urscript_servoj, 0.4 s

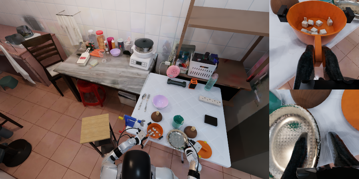R joints 18 -48 -23 5 87 36 -13, 235 -380 32, 72 -18 -67, -57 -71 -42, 29. L joints -23 19 -41 -10 -26 41 -7, 283 -70 45, 47 -73 -49, -83 -56 3, 10. Camera -66 -7 1034, 65 4 -76, 4 -100 -2
servoj([0.3192, -0.8359, -0.4012, 0.0791, 1.5270, 0.6355, -0.2261]) # right
rq_move(151) # right
servoj([-0.4023, 0.3295, -0.7158, -0.1732, -0.4484, 0.7203, -0.1296]) # left
rq_move(220) # left

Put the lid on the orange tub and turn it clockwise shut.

servoj([0.5507, -0.9092, -0.5817, -0.0830, 1.5355, 0.6499, -0.2262]) # right
rq_move(147) # right
rq_move(255) # left
